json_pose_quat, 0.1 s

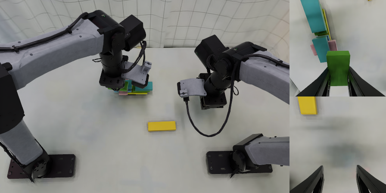R 190 -205 90, 4 7 -100, 100 3 4, 54. L 235 74 126, 1 0 -100, -99 16 -1, 30. Camera -89 2 716, 43 -2 -90, -2 -100 1
{"right": {"position": [0.190, -0.205, 0.090], "rotation": [0.010, -0.694, -0.719, -0.036], "gripper": 0.054}, "left": {"position": [0.235, 0.074, 0.126], "rotation": [0.004, -0.646, 0.763, -0.001], "gripper": 0.030}}

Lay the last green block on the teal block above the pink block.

{"right": {"position": [0.171, -0.165, 0.094], "rotation": [0.054, -0.699, -0.710, -0.072], "gripper": 0.055}, "left": {"position": [0.275, 0.074, 0.129], "rotation": [0.002, -0.692, 0.722, -0.019], "gripper": 0.000}}
